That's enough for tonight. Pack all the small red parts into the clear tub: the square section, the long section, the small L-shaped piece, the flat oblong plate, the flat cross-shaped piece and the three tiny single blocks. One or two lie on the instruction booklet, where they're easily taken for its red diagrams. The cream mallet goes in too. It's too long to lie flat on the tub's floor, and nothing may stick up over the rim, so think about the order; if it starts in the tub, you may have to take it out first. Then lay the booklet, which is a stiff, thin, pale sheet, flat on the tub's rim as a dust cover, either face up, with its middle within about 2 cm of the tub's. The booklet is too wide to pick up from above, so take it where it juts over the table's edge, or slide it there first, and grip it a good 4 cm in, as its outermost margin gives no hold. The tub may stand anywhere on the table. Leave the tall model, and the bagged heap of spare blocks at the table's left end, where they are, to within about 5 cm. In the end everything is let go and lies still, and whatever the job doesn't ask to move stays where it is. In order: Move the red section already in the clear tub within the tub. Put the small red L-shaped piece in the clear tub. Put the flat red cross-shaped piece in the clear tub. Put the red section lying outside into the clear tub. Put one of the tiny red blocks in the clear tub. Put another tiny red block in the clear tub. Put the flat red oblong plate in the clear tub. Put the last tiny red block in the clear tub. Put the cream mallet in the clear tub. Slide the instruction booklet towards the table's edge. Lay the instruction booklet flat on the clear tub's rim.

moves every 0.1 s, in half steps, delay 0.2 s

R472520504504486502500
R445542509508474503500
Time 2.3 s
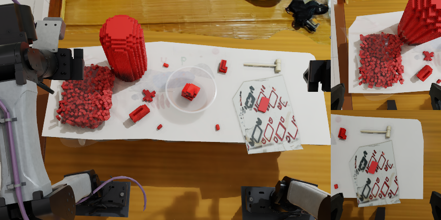C571 R594662327500590545600502497090 L437659336505588547600498493090

R407566516515456507490
R382568526525444510490
R369568536531436513488
R363568544535434515493
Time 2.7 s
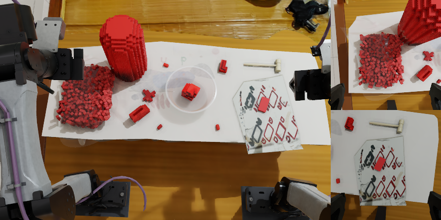C571 R588670326494590542600504506085 L437659336505588547600498493090

R360566550537432515490
R356566551540430517494
R356562553542430518490
R354566553542430520493
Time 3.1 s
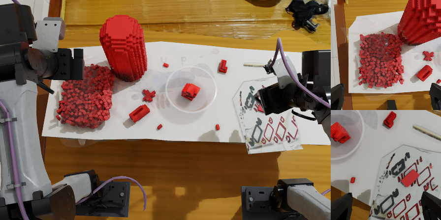C571 R565689328472586543590508543069 L437659336505588547600498493090

R364558554540432521491
R374548551540432521494
R390532552536450519500
R400528547529466516500
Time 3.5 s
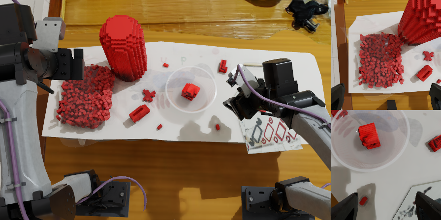C571 R547704332454580538572509569059 L437659336505588547600498493090

R411528542523480512500
R423530541517490511500
R451516532513496509500
R472502525509502507500
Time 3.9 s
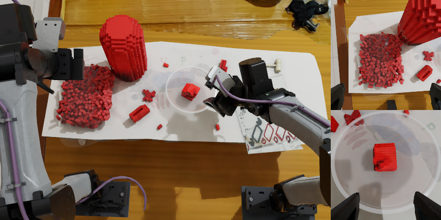C571 R531714338442573535555504583056 L437659336505588547600498493090

R486488519508502505500
R489488513506502505500
R491492509
R493494507
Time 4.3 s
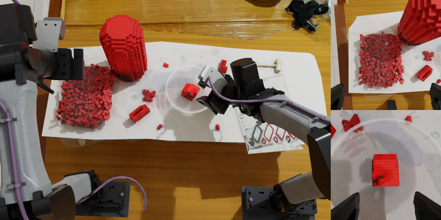C571 R527717341440571537554502584056 L437659336505588547600498493090

R492494505
R492496503
R492496503
R492496503
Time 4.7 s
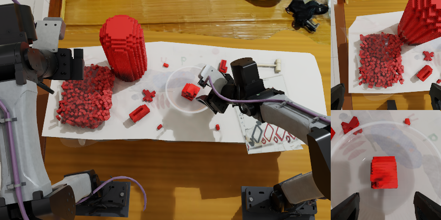C571 R527716341440570538555502584056 L437659336505588547600498493090

R494496503
R494496503
R494498503
R494498503
R494498501
R494498501
R494498501
R494498501
R494500501
R494500501
R496500500
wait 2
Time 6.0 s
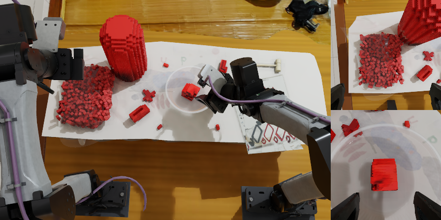C571 R527716342439570538555502584056 L437659336505588547600498493090

R486512505
R477520508
R477524508500498500500
R479518512
R481508518
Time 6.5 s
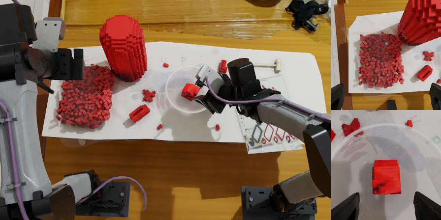C571 R525718342439570537554502584056 L437659336505588547600498493090

R482506520
R482502520
R482500520
R482496522
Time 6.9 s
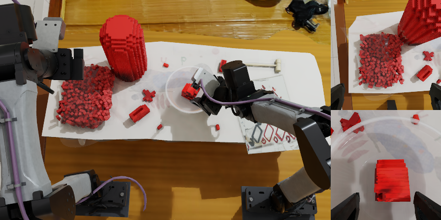C571 R523722342440571536554503584056 L437659336505588547600498493090

R480498524
R484496521
R487494517
R491492513
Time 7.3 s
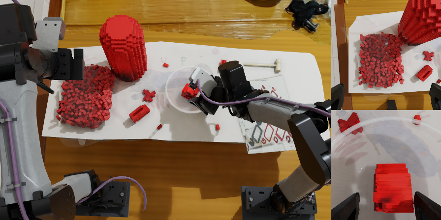C571 R521723343439571536554503584056 L437659336505588547600498493090

R493492513
R495494510
R497494508
R498498504
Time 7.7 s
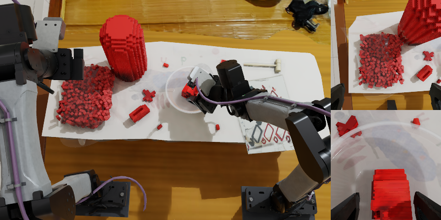C571 R520723344439570537554502584056 L437659336505588547600498493090

R498498504
R498498504
R498498504
R498498504
R498498504
R498498504
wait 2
